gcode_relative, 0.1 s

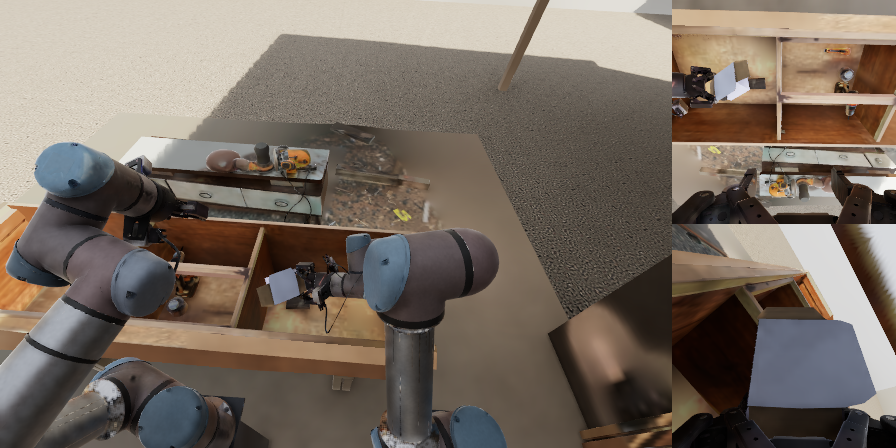R 428 145 435, 24 87 -44, 57 24 78, 77. L 378 360 813, 52 0 -85, 0 100 -1, 78. Camera -75 -1 1329, 66 1 -75, 5 -100 3

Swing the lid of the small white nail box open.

T1 G91 G1 X0.0 Y0.0 Z0.0 A0.1 B0.1 C-0.2 S76.6
T2 G91 G1 X0.0 Y0.0 Z0.0 A0.0 B0.0 C0.0 S77.2
